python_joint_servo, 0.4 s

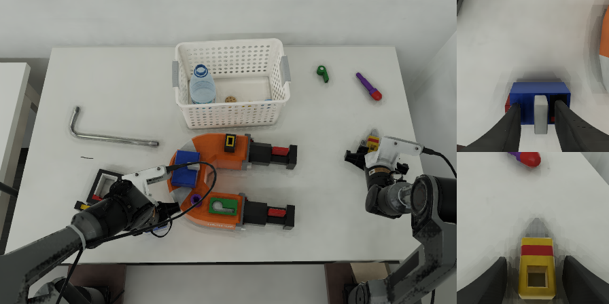R joints -8 109 -23 9 -46 -2, 361 -371 14, 79 -24 -57, -29 -96 1, 43. L joints -41 81 -36 4 47 -61, 173 168 44, 8 3 -100, 27 -96 -1, 27. Camera 2 5 856, 39 -1 -92, -1 -100 1
right.servo_j([-0.134, 1.897, -0.410, 0.153, -0.806, -0.029])
right.gripper.move(0.043)
left.servo_j([-0.721, 1.419, -0.636, 0.074, 0.812, -1.059])
left.gripper.move(0.027)

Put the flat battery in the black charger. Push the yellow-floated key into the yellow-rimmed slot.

right.servo_j([-0.133, 1.891, -0.415, 0.160, -0.786, -0.035])
right.gripper.move(0.013)
left.servo_j([-0.720, 1.419, -0.636, 0.074, 0.810, -1.055])
left.gripper.move(0.000)
